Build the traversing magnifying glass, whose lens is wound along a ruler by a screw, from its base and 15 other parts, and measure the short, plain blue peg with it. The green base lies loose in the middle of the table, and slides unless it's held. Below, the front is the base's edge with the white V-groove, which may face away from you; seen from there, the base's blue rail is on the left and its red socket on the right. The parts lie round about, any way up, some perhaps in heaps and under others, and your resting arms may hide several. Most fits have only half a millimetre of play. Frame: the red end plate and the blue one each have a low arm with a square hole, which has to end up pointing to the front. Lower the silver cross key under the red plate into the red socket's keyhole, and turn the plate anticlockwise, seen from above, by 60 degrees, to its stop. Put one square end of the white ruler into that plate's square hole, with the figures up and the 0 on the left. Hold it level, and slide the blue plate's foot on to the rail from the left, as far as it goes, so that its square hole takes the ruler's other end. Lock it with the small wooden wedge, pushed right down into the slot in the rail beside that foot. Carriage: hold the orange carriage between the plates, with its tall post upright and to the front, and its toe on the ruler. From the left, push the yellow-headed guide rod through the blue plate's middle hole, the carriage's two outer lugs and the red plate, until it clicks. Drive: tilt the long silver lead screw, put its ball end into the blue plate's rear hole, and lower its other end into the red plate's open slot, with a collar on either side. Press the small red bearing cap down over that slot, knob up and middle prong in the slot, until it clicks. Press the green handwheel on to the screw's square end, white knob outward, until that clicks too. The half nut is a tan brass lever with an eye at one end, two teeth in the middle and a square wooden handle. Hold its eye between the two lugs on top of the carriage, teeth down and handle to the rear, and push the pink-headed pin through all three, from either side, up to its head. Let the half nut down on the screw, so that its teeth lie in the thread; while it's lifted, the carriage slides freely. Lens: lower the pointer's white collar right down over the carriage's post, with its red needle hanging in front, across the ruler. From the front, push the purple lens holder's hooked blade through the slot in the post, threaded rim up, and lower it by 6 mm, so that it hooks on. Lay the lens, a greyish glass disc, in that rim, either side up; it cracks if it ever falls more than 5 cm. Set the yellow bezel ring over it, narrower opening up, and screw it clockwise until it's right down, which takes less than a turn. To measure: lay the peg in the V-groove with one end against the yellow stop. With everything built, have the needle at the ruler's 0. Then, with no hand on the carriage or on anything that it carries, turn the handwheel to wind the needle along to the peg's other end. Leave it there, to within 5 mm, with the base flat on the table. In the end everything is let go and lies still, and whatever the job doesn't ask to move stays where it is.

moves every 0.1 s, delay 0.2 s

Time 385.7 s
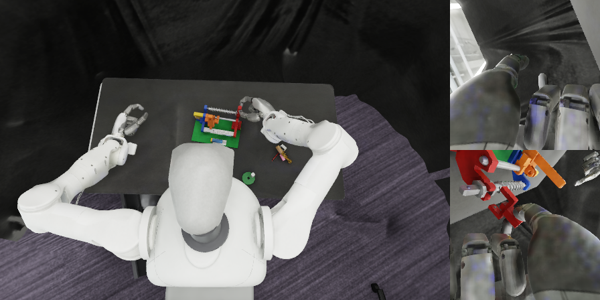C572 R519775385424563514479496402012e581688314 L419764376583517554444535575030e367709270

R499502502502498499491e505508498
R500503502501498499491
hold
hold
hold
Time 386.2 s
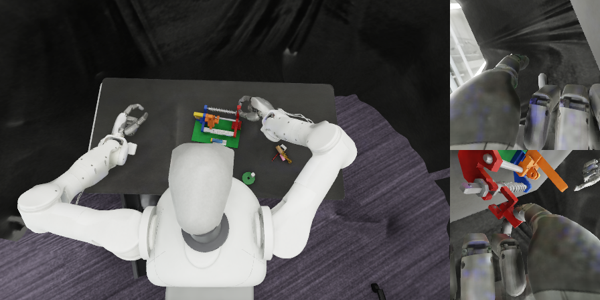C572 R519776386425565513483500401012e582690314 L419764376583517554444535575030e367709270

hold
R501502500501501501491
R501503500
R502503501501502500491
R501502501
R501502500501502501491
R500503500e506507497
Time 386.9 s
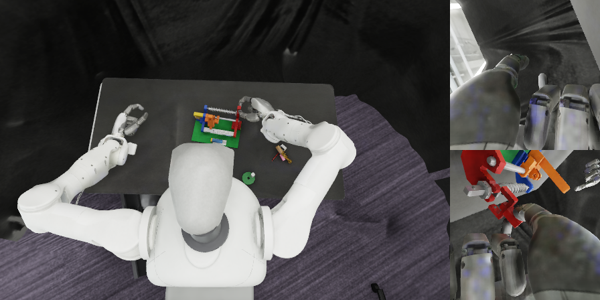C572 R519778386425565514482501402012e582691315 L419764376583517554444535575030e367709270

R500503500e505507497
R501502501
R501503500
R501503500
R500502500
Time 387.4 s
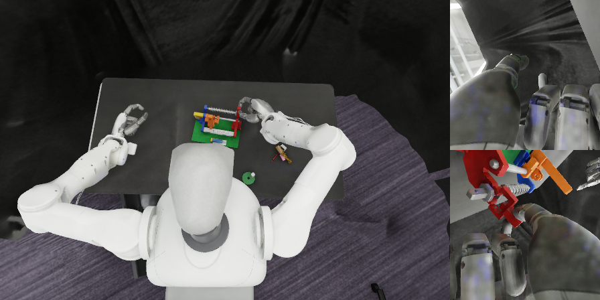C572 R519779386425564516480502402012e583694314 L419764376583517554444535575030e367709270

R499503500
R500503500
R500503500e504506498
R500502500e504505497
hold
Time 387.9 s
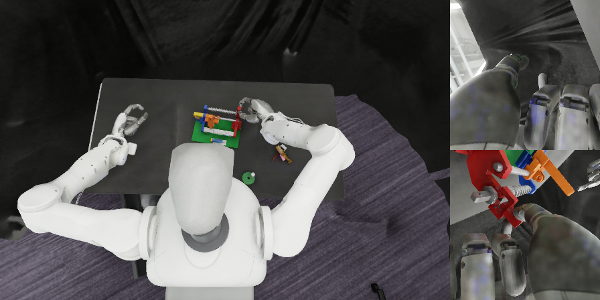C572 R519780386425564516480502402012e583695314 L419764376583517554444535575030e367709270

hold
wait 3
R500502499
R500503499
R500503499500500499491
R499502500
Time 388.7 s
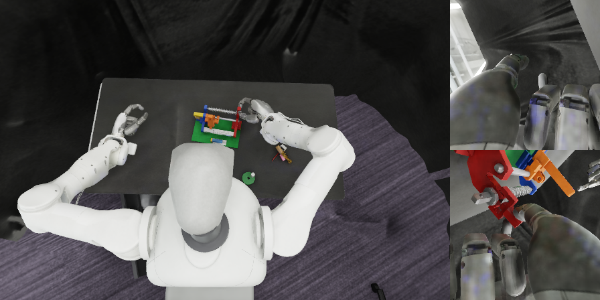C572 R519781386425564516480502402012e583696314 L419764376583517554444535575030e367709270

R499502500
R499502500
R499502500
hold
R499501500
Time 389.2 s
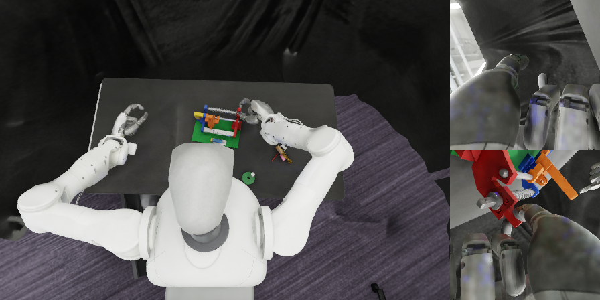C572 R519783386425565516480502402012e583697314 L419764376583517554444535575030e367709270

R499502500
R499503500
R499503500e503505498
R499502499e504504497
R500502499
